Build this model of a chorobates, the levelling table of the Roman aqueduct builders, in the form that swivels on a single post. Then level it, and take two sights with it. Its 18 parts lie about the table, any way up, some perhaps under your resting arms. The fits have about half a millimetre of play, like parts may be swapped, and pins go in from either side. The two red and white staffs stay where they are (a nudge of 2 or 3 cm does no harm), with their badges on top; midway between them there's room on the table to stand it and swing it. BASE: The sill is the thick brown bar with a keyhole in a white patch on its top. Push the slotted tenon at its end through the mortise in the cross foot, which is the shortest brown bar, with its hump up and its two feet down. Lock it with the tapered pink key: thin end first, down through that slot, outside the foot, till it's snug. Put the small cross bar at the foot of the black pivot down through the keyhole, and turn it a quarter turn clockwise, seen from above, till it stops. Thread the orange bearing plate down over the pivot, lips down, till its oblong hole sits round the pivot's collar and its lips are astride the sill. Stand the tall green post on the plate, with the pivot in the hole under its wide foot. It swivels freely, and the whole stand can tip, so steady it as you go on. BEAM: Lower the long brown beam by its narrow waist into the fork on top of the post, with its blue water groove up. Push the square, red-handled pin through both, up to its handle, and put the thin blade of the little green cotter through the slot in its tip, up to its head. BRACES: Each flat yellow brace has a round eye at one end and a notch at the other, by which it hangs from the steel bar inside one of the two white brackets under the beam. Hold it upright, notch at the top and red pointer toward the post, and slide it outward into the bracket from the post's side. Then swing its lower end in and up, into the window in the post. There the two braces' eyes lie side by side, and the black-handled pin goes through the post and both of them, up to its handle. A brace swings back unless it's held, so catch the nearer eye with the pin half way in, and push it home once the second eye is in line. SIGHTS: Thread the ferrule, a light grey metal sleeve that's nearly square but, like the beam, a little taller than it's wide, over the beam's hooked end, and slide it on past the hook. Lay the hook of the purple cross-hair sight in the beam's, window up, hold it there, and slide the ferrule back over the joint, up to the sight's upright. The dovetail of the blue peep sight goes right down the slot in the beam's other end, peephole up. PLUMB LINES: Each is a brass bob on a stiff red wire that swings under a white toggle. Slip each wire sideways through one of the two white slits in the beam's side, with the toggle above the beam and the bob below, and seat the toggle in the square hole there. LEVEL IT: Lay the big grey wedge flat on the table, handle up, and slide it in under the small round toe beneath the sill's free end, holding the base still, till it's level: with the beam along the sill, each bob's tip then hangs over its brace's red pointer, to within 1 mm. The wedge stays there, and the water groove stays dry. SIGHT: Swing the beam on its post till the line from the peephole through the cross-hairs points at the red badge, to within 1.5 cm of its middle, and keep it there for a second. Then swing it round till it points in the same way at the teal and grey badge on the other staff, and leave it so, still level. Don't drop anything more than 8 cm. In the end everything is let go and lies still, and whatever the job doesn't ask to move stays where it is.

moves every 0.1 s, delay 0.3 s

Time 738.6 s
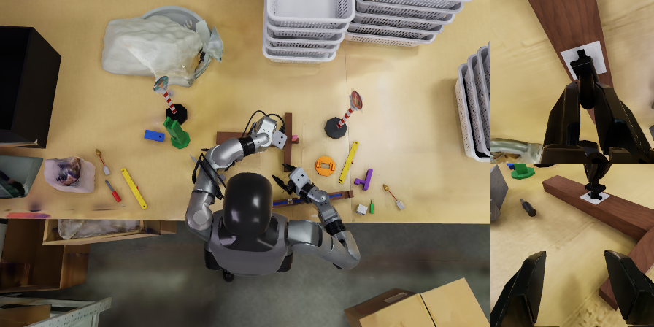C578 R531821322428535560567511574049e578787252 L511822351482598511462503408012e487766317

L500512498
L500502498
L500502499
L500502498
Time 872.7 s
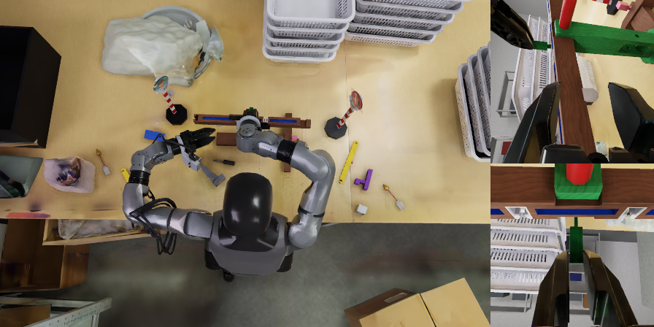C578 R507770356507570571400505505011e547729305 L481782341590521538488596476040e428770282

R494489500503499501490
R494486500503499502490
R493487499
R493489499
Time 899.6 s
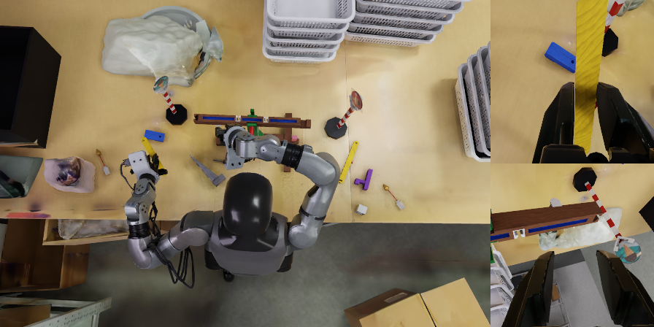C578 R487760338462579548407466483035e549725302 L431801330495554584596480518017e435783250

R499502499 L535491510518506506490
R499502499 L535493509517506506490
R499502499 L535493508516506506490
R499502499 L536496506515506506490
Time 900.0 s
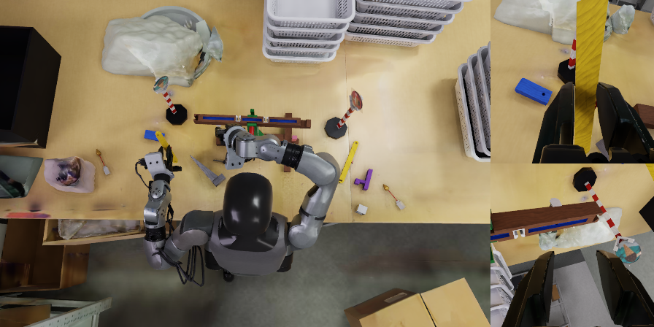C578 R487760338462579548407466483035e550725302 L442795335498531595598484507017e443792249

R499502500 L537498505515506506490e519508495
L543500505514505505490e518508497
L548504504512505504490
L557509503508504502490
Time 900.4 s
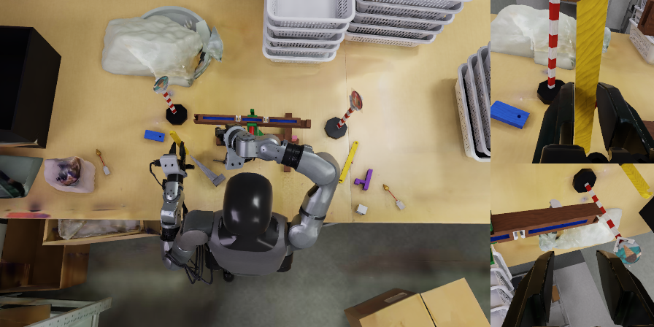C578 R486760338462580547407466483035e550725302 L452794338502513599599488500017e451798248

L565513502506503502490
L565515500503503501490
L561516498502503501490
L550513497
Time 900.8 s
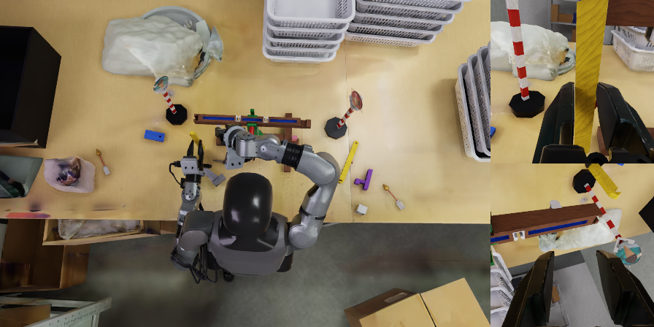C578 R486760338462580547407466483035e549725303 L467797340505501600600492495017e458802248

L542510496
L530504500
L521499505
L513495508
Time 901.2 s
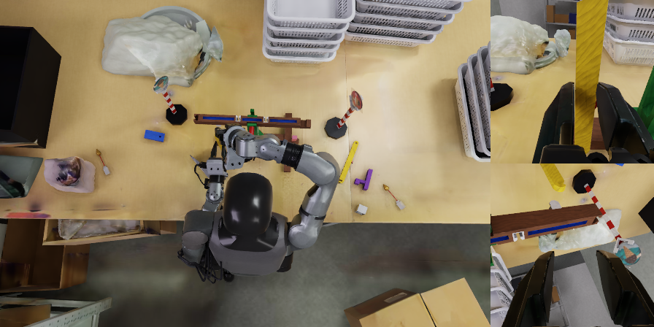C578 R486761338462580547408466483035e549725303 L484804341506501600600494494017e466805251

L510495508
L507495506
L507496504
L507496501
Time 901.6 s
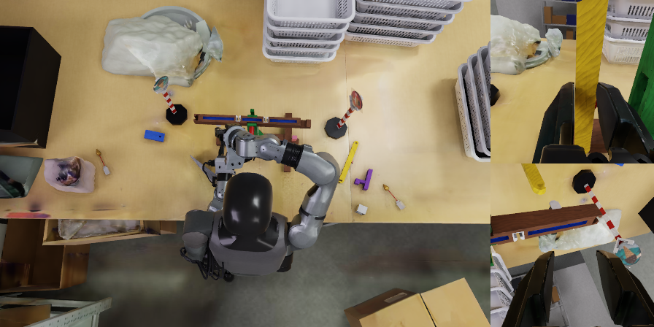C578 R486761338462580547408466483035e549725303 L489805343507499600600495493017e469806254

L507496499
L507496498
L507495498
L507495498
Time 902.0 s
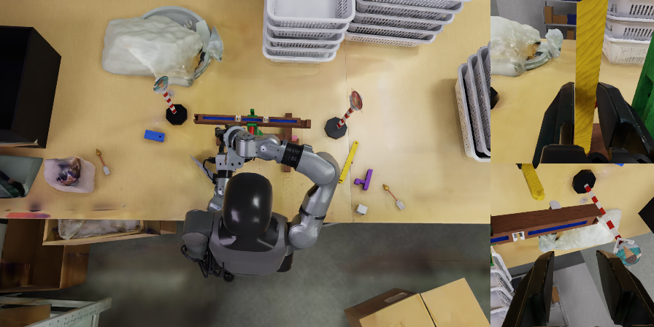C578 R486761338462580547408466483035e549725303 L489805345506500600600496494017e469807256

L507495498
L507494498
L507494498
L507494498
L507494498
L507494498502501498490
L506494498
L505495498
L505496498
L505496498
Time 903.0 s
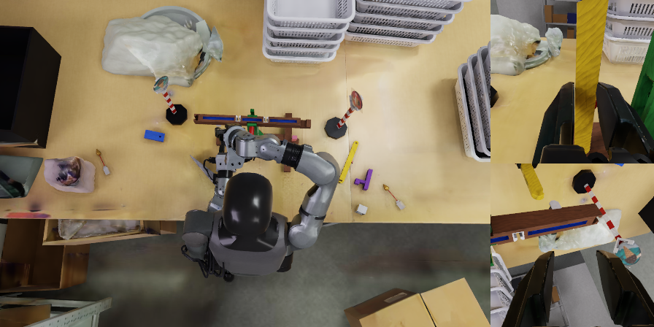C578 R486761338462580547408466483035e549725303 L490805345506500600600495494017e470807256

L505496498
L505497498
L504497499
L503497499
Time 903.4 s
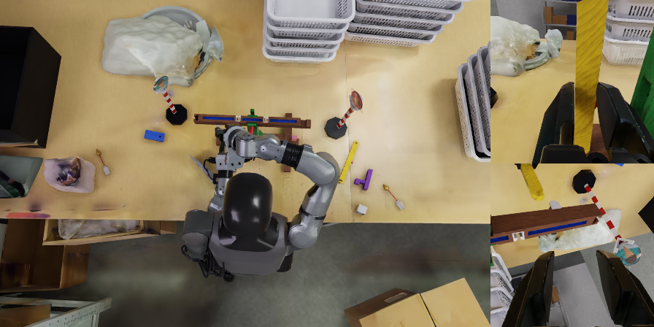C578 R486761338462580547408466483035e549725303 L490804345506500600600495494017e470807256

L503497499
L503497499
L503497499
L503497499
L503497499
L503497499
L503497499
L502497499
L502497499
L502497499
L501497499
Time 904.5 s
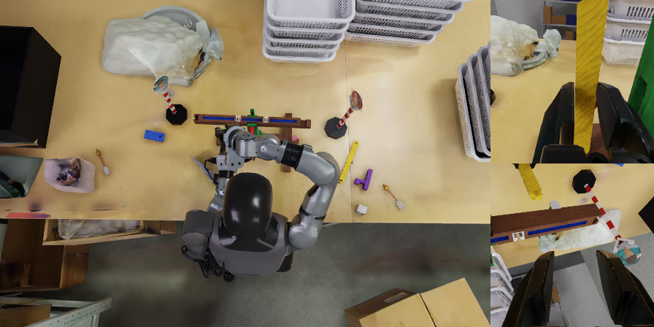C578 R486761338462580547408466483035e549725303 L491804345507499600600494493017e470807256

L501498500
L501498500
L501498500
L501498500
L501498500
L501498500
L501498500
L501497504
L500496509
L500498508
L500501507
L501501506
L501500508
L501501505
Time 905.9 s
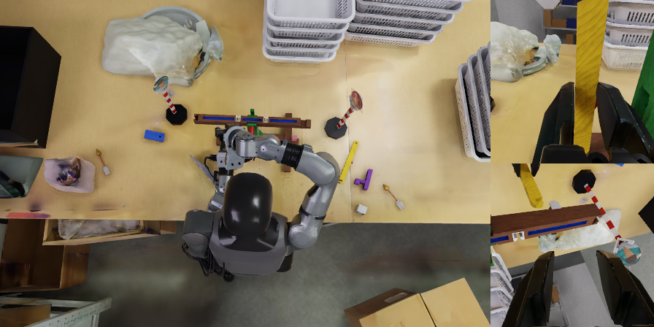C578 R486761338462580547408466483035e549725303 L490802347506498600600495494017e470808258

L498501504
L496501504
L496500505500500499490
L498500503
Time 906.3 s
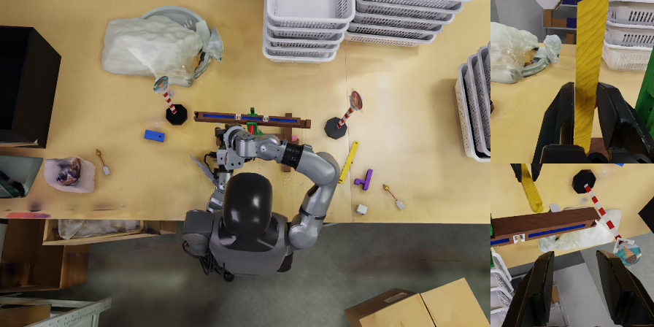C578 R486761338462580547408466483035e549725303 L490802349506498600600495494017e471808260

hold
hold
hold
L499500500
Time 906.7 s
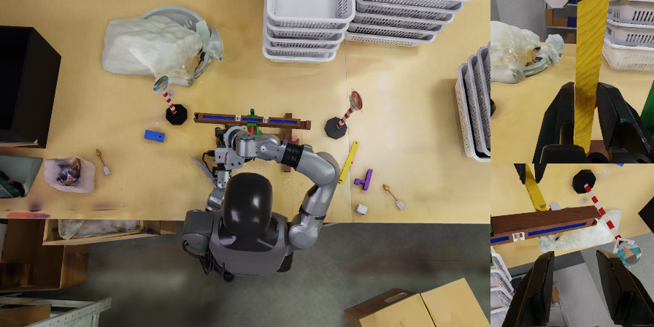C578 R486761338462580547408466483035e549725303 L489803350506498600600495494017e470808261

L496500500
L495500501
L494500500
L496499500
L498499500
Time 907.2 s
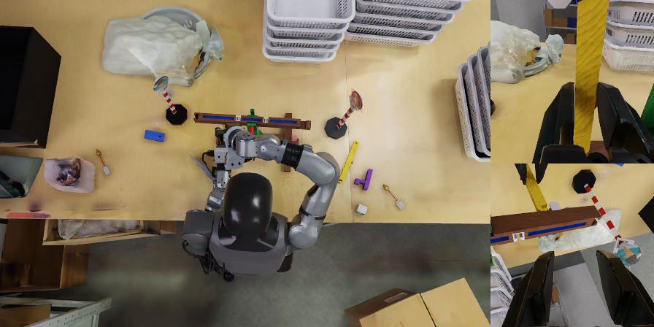C578 R486761338462580547408466483035e549725303 L488803351506498600600494494017e470808261

L499498500
hold
hold
hold
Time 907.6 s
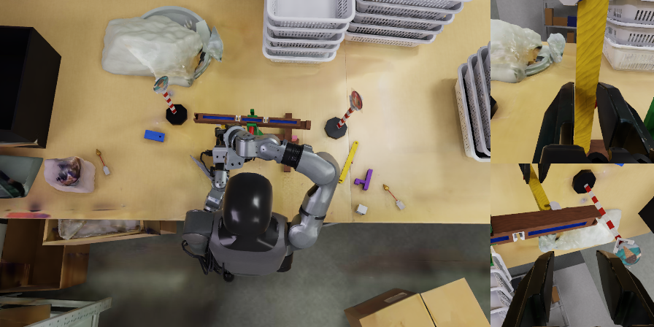C578 R486761338462580547408466483035e549725303 L487803351506499600600494494017e470808261

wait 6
L497501500
L494501500
L493500500
L493499500
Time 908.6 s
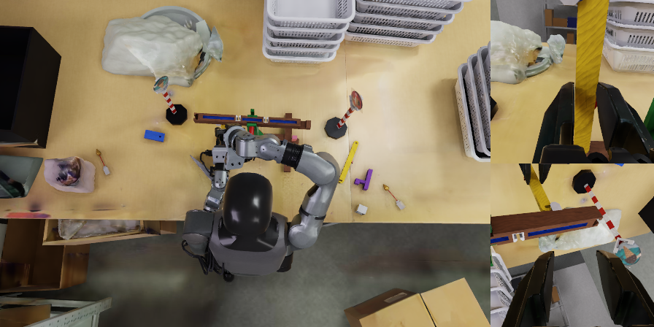C578 R486761338462580547408466483035e549725303 L487803351506498600600494494017e469808261

L492499500
L493499501
L495498501
L496498501
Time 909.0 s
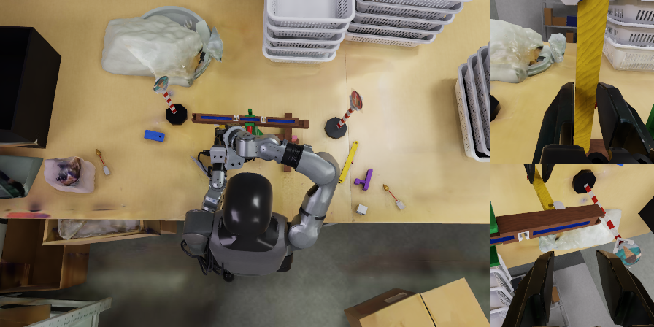C578 R486761338462580547408466483035e549725303 L485803351507499600600494493017e468808260

L497498500
L497497500
L497497500
L497497501
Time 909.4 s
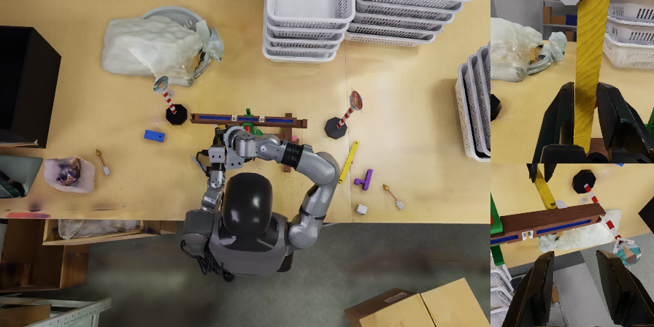C578 R486761338462580547408466483035e549725303 L484804351508500600600494492017e468808260

L497497501
L497497501
L497497501
L497497501
L497497501
L498497500
L498497500
L501496500
L503496501502499501490
L506495501
L508496500
L507497500501499502490
L508497500
L506498501
L504499500
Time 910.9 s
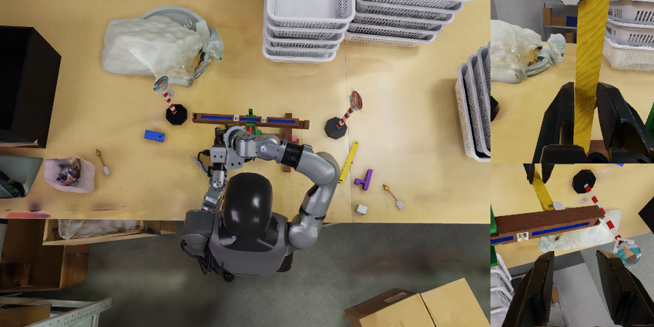C578 R486761338462580547408466483035e549725303 L486803351507499600600494493017e468808261

L503500500
L503500500
L502500500
L502500500
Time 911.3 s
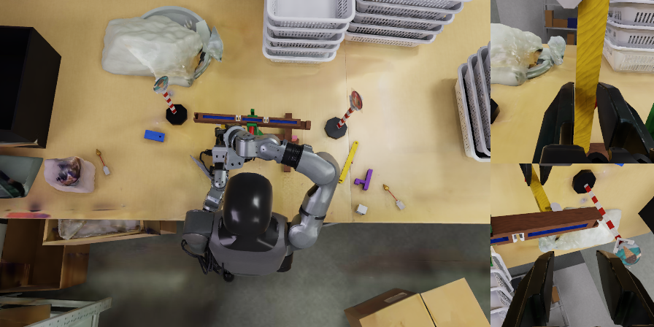C578 R486761338462580547408466483035e549725303 L487802351506498600600496494017e469808261

L502500500
L502500500
L502500500
L502500500
L502500500
L502500500
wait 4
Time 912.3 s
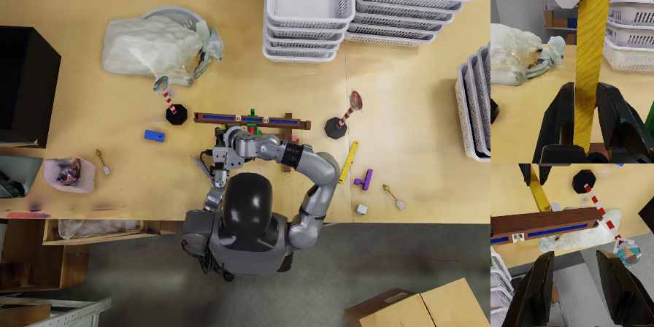C578 R486761338462580547408466483035e549725303 L487802351506498600600496494017e469808261

hold
L500502501499501500490
L500501500
hold
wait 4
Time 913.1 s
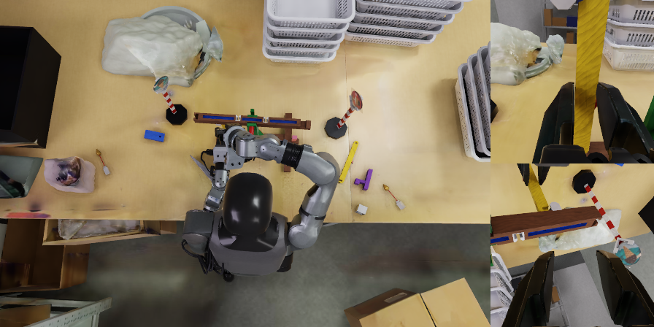C578 R486761338462580547408466483035e549725303 L488802351507499600600496493017e469808261

hold
L498501500
L496501501
L495500501
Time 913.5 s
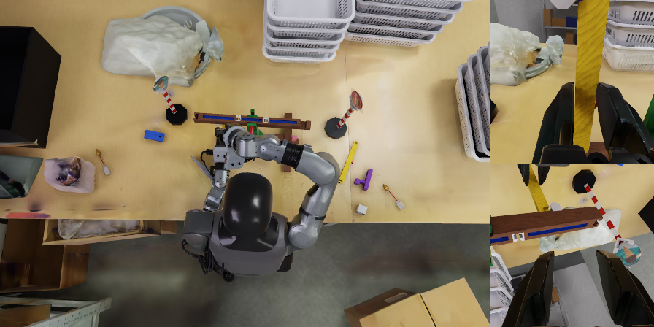C578 R486761338462580547408466483035e549725303 L488802351507498600600496493018e469808261

L495500501
L496500500
L496500500
L497500500
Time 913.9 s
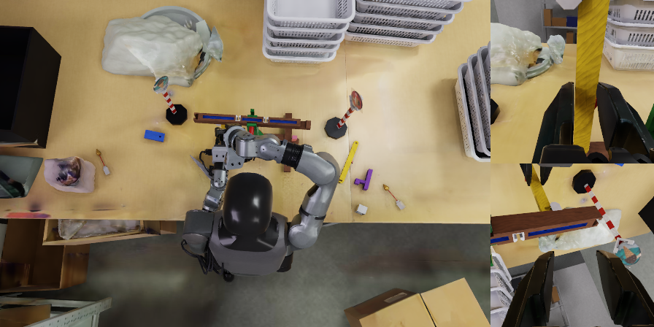C578 R486761338462580547408466483035e549725303 L487802351507499600600497493018e469808261

L498499500
hold
hold
hold
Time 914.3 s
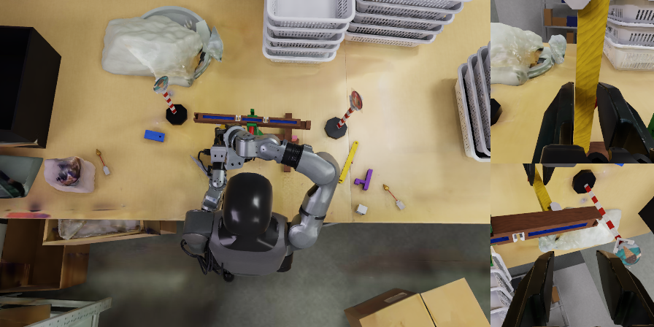C578 R486761338462580547408466483035e549725303 L486802351507499600600497493018e468808261

L497500501
L495500501
L493500501
L492501500
L494500500
L498499500
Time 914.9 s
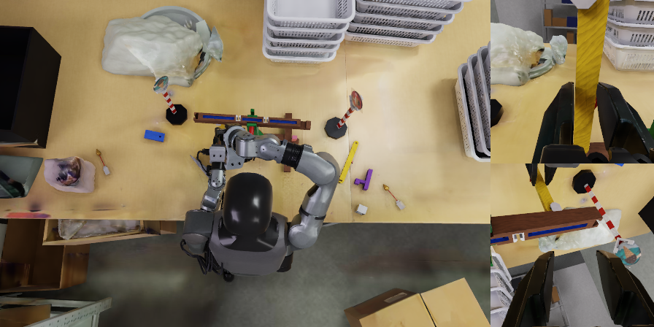C578 R486761338462580547408466483035e549725303 L484802351507499600600496493018e468808261

hold
hold
hold
hold
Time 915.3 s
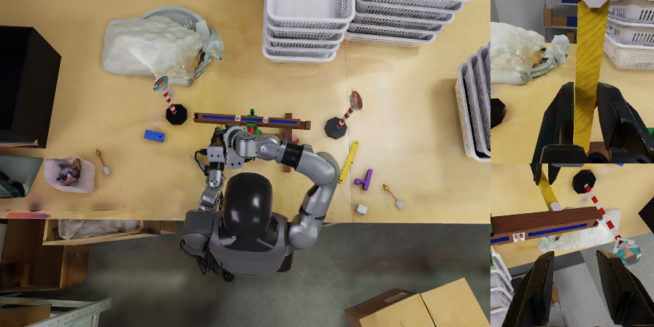C578 R486761338462580547408466483035e549725303 L483802351507499600600496493018e467808261

L502500500500500496490
L504499500500500492490
L506499500499500490490
L506500500499500489490
L506500500499500489490
L506499500499500489490
Re500500500 L504499500500500492490e502500501
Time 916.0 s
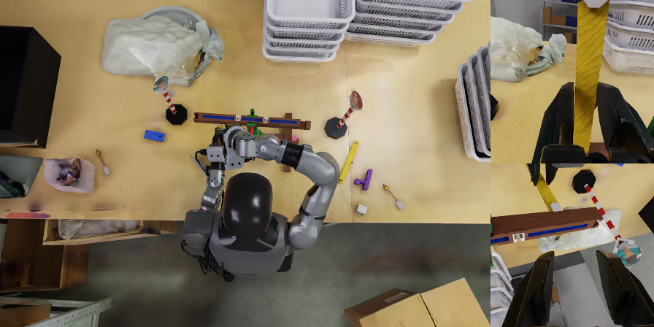C578 R486761338462580547408466483035e549725303 L484802351507499600599488493018e469808261

L504499500500500492490
L505499500500500491490
Re500500500 L504499500500499493490e501500501
L505499500500500492490
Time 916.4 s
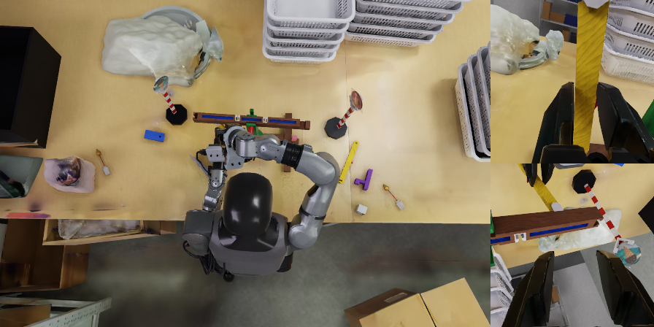C578 R486761338462580547408466483035e549725303 L486802351507499600597477493018e471808260

Re500500500 L504499500500500495490e498500502
L504499500499500493490
L506498500499500491490
Re500500500 L504499500500500493490e501500502
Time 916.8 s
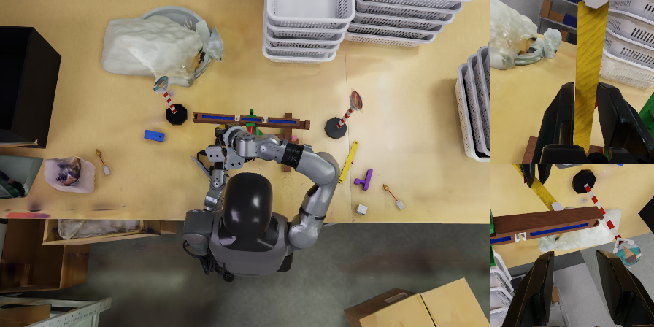C578 R486761338462580547408466483035e549725303 L487802351507499600595469493018e471808261

L505498500500500492490
Re500500500 L504498501500500495490e497501503
L504498501499500493490
L505498500500500491490
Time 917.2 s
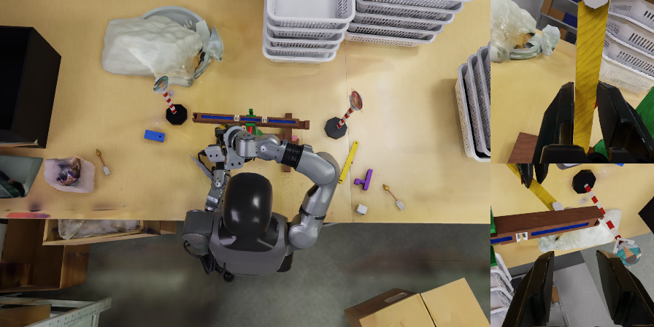C578 R486761338462580547408466483035e549725303 L488801351506499600592461494018e472808261

Re500500500 L504499500500500493490e501500501
L504498500500500492490
Re500500500 L503499500500500495490e497500503
L504498500499500492490
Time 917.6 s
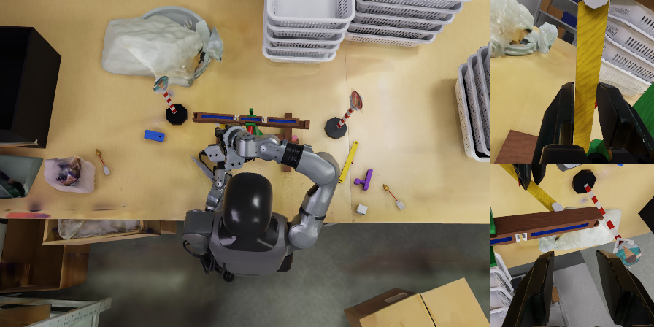C578 R486761338462580547408466483035e549725303 L489801351506499600589454494018e471809262

L504498500500500495490
L503499500500500497490
L502499500
hold
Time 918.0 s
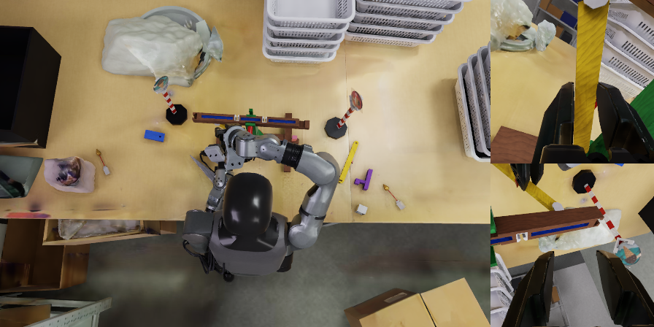C578 R486761338462580547408466483035e549725303 L490801351506499600585448495018e471809262

hold
L502499500500500498490
L503498500500500496490
Re500500500 L503499500500500496490e499500502
L503498500500500496490
L504498500500500495490
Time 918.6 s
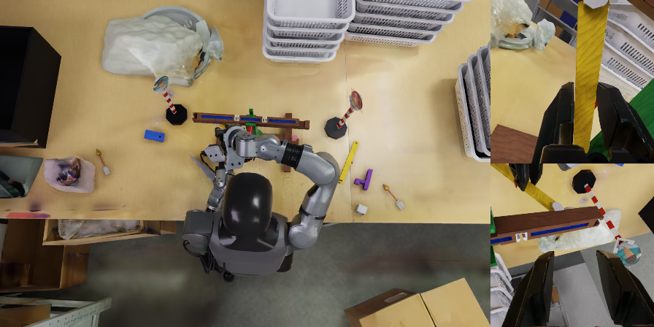C578 R486761338462580547408466483035e549725303 L490800351506499600584446495018e471809262

Re500500500 L503499500500500496490e500500501
L503499500500500495490
L504499500500500495490
Re500500500 L503499500500500496490e499500502
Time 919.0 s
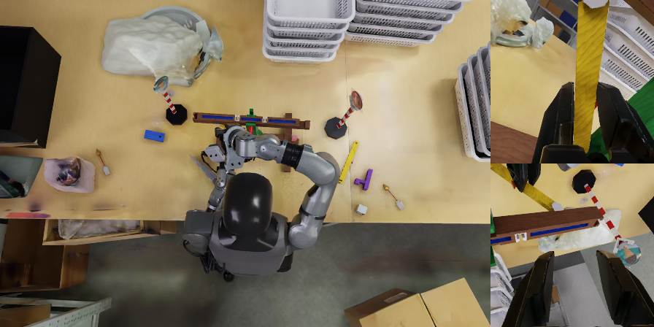C578 R486761338462580547408466483035e549725303 L491800351506499600581442495018e472809262

L504499500500500496490
L504498499500501495490
L504498499499500494490
Re500500500 L503499500500500496490e499500502
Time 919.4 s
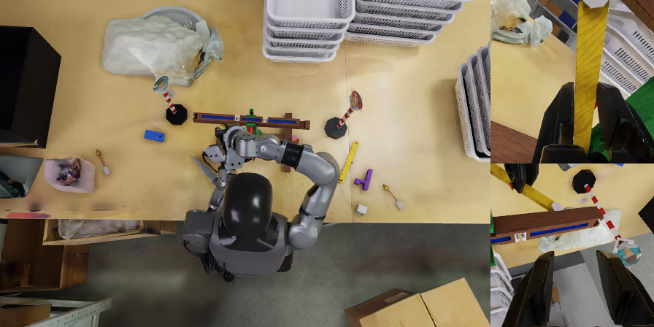C578 R486761338462580547408466483035e549725303 L492799351505499600578438495018e472809263

L503498500500500496490
L503499500500501496490
L502499499499501495490
L502498499499501494490
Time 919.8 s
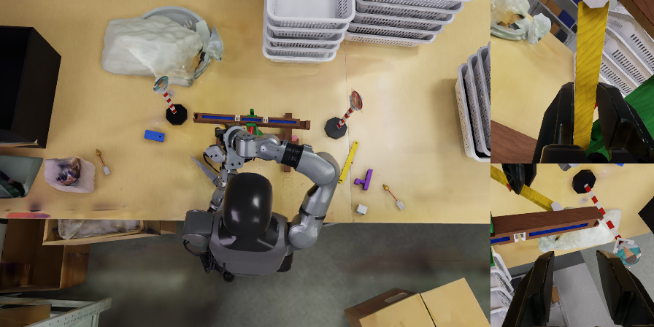C578 R486761338462580547408466483035e549725303 L493799351505498600575434495018e472809263

Re500500500 L502498500499500496490e500500501
L502499500499500496490
L503498500500500496490
L503498499500501495490
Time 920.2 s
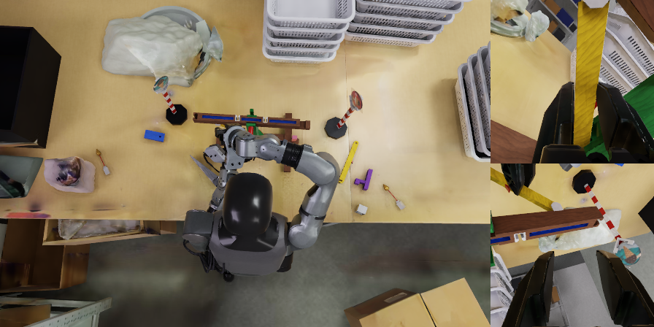C578 R486761338462580547408466483035e549725303 L493798351506499600571430495018e472809263

L502498499500501497490
L502499500
hold
hold
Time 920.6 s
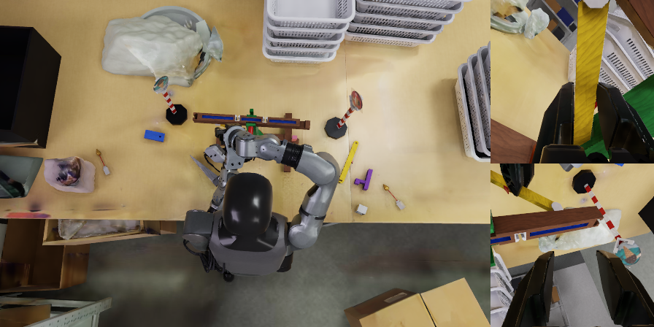C578 R486761338462580547408466483035e549725303 L494798351506499600568427495018e472809264

hold
R506502496501499500525
R513504493501498501525
R523509487501497501514
R530511485501497501500
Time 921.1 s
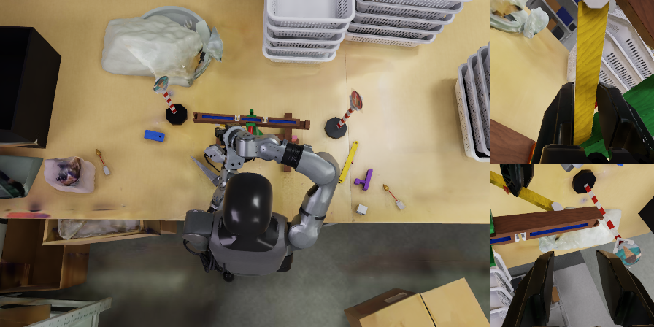C578 R486761338462580547408466483040e551726302 L494797351506499600567426495018e472809264

R537518479502494500500
R539526472503490499500
R532528473505484498500
R521528475506479496500
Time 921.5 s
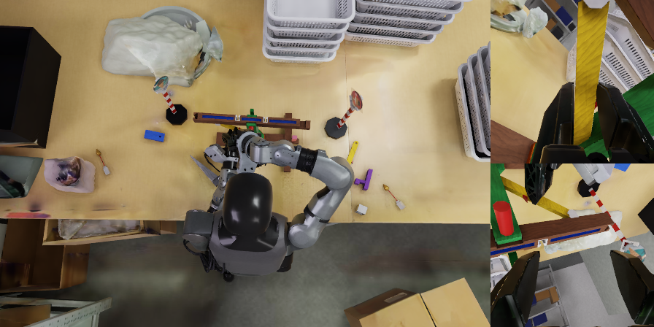C578 R496763334459579546409464481059e560727299 L494797351506499600567426495018e472809264

R513532478508474495500
R512536479509471494500
R507540482510470494500
R501540485511470494500
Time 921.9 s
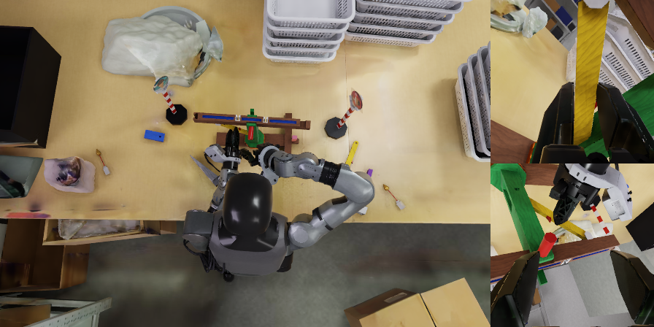C578 R507771326451576543414465464059e574732292 L494797351507499600567426495018e472809264

R495542489511471494500
R491543492512471493500
R483546498511472494500
R488529501508482496500
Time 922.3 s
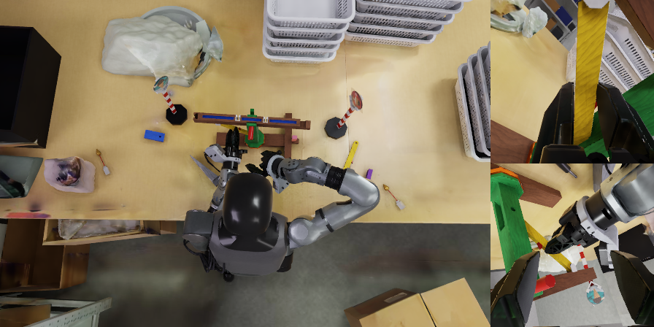C578 R509785320442575533429474434059e578738291 L494797351507499600567426495018e472809264

R495512504505493498500
R501501502
hold
hold
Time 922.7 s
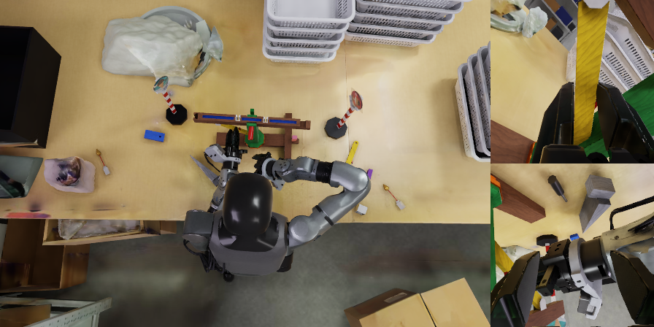C578 R505798319438575523450485415059e575744299 L494797351507499600567426495018e472809264

hold
hold
Re500500500
Re500500500
R500499500e500500500
Re500500500
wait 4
R513514499499502494500e502501498
